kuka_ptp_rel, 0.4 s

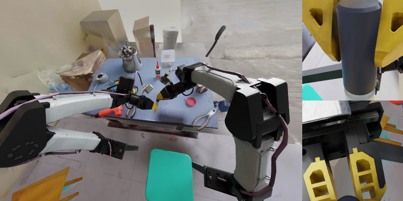R joints 32 133 108 -68 -78 -23, 290 59 166, -53 82 -21, 39 1 -92, 15. L joints -18 88 39 0 67 -22, 242 70 147, -5 -96 -29, -38 -25 89, 15. Camera 60 -2 568, 45 21 -87, 23 -97 -12

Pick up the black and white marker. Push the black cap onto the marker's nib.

R: PTP_REL {A1 0.06, A2 -0.72, A3 -1.40, A4 1.25, A5 -0.01, A6 0.59}
R: GRIP(0.0)
L: PTP_REL {A1 -0.12, A2 0.06, A3 0.23, A4 -0.11, A5 0.46, A6 0.71}
L: GRIP(0.0)
